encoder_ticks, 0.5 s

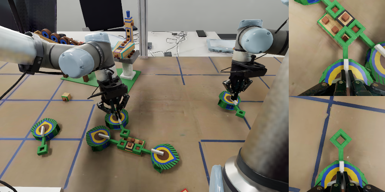R joints 72 -74 108 -112 -97 152, 488 -429 85, -25 -5 -97, -20 98 0, 6. L joints -105 -100 -118 -63 80 137, 373 88 82, -23 -14 -96, -48 88 -1, 7. Camera -67 -31 587, 74 2 -67, 2 -100 -1
2867,1209,3279,777,939,3775,6,852,911,704,1334,2958,3611,7

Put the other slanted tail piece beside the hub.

2867,1209,3279,777,939,3774,0,852,904,697,1346,2959,3611,0
